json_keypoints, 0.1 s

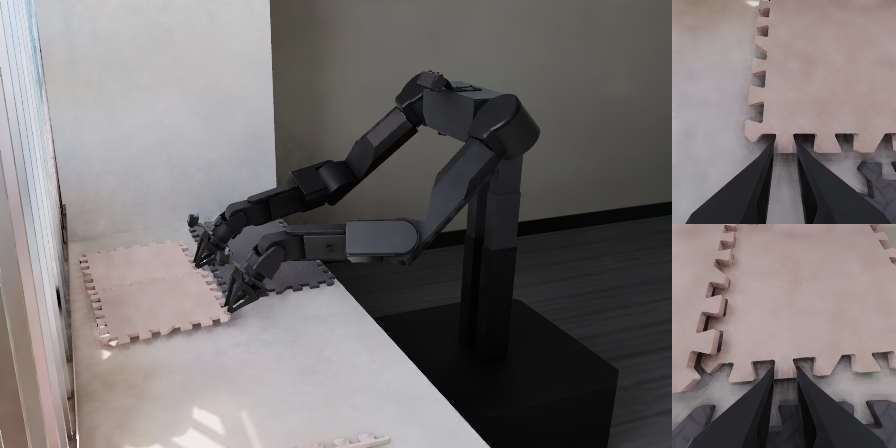R 786 -242 14, 68 -3 -74, -3 -100 1, 24. L 770 86 29, 65 3 -76, 3 -100 -2, 25. Base. Camera 1087 1617 801, -34 -88 -34, -93 36 0
{"right": {"points": [705.2, -238.2, 102.3, 787.0, -219.9, 13.6, 785.5, -264.0, 14.1]}, "left": {"points": [692.9, 82.5, 121.0, 771.0, 63.9, 29.1, 769.7, 108.5, 29.8]}, "base": [0.0, 0.0, 0.000]}

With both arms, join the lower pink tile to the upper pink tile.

{"right": {"points": [705.1, -238.3, 102.2, 786.6, -231.9, 13.8, 785.9, -251.9, 14.0]}, "left": {"points": [696.8, 83.5, 119.5, 772.9, 77.3, 26.4, 772.1, 97.3, 26.6]}}
